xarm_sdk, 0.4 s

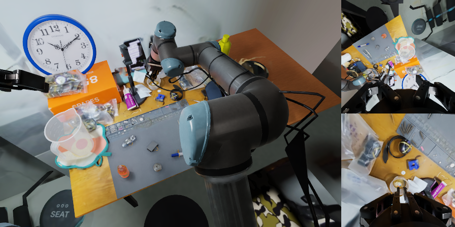R 769 130 68, 16 26 -95, -85 52 0, 15. L 377 355 432, 49 -2 -87, 2 100 -1, 88. Camera 85 -1 769, 56 4 -83, 4 -100 -2
right.set_servo_cartesian([769.1, 130.1, 67.7, -180.0, 17.7, -121.3])
right.set_gripper_position(142)
left.set_servo_cartesian([377.3, 354.9, 431.6, -179.2, 29.7, 179.2])
left.set_gripper_position(850)

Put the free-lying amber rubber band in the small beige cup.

right.set_servo_cartesian([771.6, 130.6, 66.4, -180.1, 18.1, -121.8])
right.set_gripper_position(49)
